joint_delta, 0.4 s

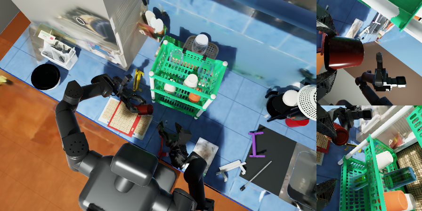R joints 7 -29 10 -150 -87 53 -46, 359 -21 276, 67 55 -50, 36 -83 -43, 85. L joints -67 54 -107 -71 87 -5 -83, 363 142 192, -26 -96 -4, -77 18 61, 73. Camera 124 -81 1435, 24 12 -96, 46 -89 0

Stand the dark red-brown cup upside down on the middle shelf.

R500500500500500500500501 L702444625443564269628459
